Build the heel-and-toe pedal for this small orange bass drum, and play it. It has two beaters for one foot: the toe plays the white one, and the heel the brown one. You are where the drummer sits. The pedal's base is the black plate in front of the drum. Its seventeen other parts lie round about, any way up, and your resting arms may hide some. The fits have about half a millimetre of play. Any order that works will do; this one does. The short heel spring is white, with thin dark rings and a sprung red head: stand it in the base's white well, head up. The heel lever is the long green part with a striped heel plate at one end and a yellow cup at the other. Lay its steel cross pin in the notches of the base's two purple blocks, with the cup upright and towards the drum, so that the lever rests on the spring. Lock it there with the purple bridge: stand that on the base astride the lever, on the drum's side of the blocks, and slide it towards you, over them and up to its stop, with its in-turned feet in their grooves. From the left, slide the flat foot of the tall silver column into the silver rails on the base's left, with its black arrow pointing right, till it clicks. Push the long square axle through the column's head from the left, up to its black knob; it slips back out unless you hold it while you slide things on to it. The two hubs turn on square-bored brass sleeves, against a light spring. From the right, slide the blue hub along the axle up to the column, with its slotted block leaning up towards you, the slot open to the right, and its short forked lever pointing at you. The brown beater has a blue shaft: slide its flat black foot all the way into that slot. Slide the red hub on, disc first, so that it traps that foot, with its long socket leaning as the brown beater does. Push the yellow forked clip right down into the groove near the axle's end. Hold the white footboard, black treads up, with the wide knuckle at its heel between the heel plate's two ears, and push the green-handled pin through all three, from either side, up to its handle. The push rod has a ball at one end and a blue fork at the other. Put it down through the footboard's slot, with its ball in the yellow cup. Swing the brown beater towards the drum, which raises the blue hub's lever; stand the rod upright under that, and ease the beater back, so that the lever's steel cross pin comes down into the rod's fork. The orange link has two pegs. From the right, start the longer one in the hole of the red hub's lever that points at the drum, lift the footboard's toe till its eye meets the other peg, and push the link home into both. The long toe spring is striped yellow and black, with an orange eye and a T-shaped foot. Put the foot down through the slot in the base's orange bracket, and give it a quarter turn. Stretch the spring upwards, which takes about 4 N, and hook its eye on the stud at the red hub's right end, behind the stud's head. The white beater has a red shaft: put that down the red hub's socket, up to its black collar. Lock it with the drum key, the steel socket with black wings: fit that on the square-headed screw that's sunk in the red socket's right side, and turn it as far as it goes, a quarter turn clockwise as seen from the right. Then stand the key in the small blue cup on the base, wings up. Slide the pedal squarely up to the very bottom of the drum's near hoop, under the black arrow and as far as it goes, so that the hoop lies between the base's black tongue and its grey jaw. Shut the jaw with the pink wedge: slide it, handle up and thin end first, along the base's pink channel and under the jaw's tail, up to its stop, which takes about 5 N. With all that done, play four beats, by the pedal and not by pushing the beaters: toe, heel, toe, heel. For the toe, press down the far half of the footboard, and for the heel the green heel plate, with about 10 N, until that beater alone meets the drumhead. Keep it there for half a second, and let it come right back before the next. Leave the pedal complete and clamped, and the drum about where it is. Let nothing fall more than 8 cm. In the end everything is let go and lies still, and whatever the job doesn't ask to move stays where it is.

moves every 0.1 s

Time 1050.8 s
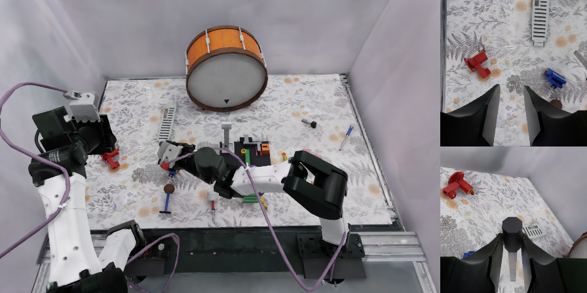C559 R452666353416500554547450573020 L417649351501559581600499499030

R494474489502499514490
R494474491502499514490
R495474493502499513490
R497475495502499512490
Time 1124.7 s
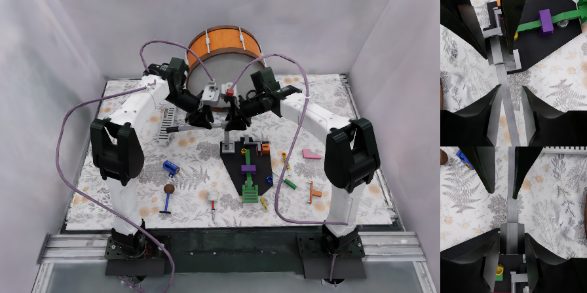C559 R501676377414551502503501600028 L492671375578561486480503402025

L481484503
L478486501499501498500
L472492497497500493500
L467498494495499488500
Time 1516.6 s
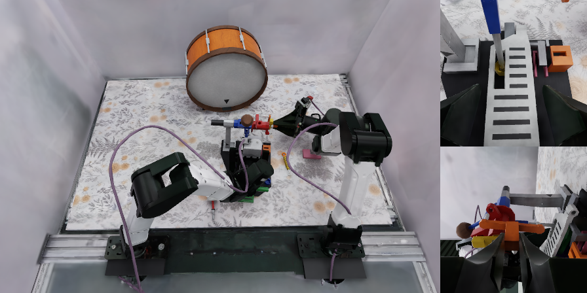C559 R545682384406498533497600496016 L523702362512536592599499487077

hold
hold
hold
L500500500500500500460
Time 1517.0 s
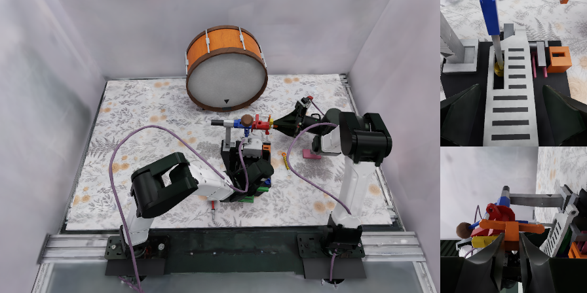C559 R545682384406498533497600496016 L523702362513536593599498487071

L500500500500500500460
L500500500500500500460
L500500500500499500460
L500501500500499500460
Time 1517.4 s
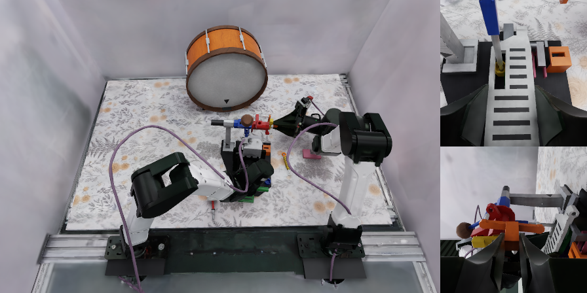C559 R545682384406498533497600496016 L523702362513536592599498487054

L500500500500499500460
hold
hold
hold
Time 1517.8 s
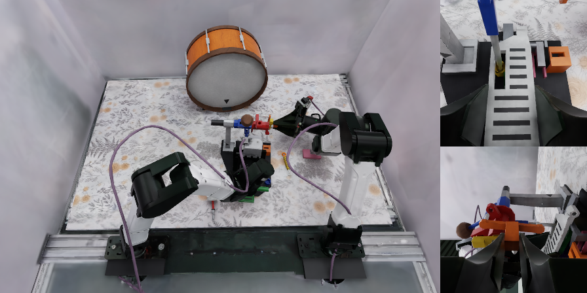C559 R545682384406498533497600496016 L523702362513536592599499487054

hold
L500498499502500500490
L502496498503501500490
L501492498507501499490
L501488498511501499490
L500483498515500498490
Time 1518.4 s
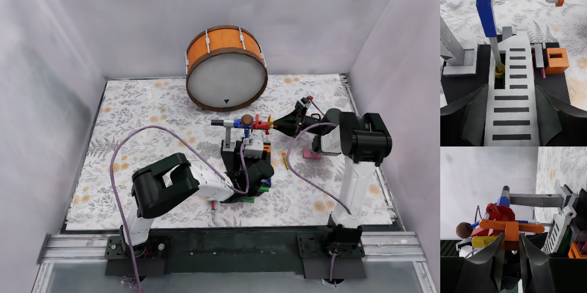C559 R545682384406498533497600496016 L524700362513532594599500486054

L499481498517500497490
L499480498517500496490
L499480497516500496490
L499482496513500497490
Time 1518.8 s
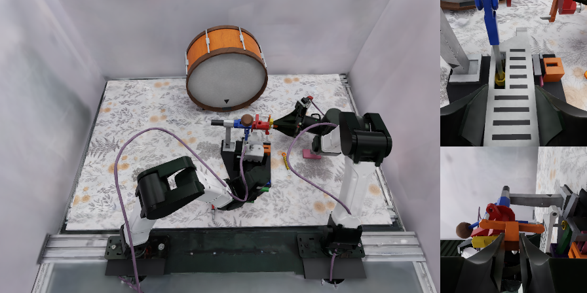C559 R545682384406498533497600496016 L524696361513518597599501487054

L499484496511500497490
L500487497507501497490
L500491497505501497490
L500493497503501497490
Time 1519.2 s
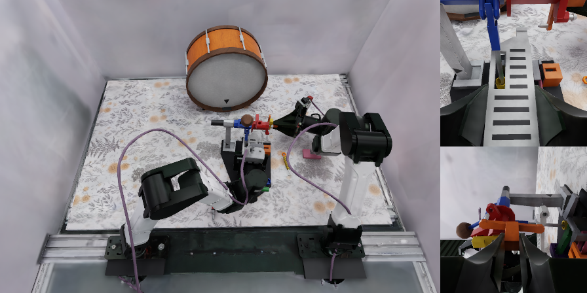C559 R545682384406498533497600496016 L524694361512512598599502487054

L500494497503501496490
L500494498502502496490
L500495498502502497490
L500496498
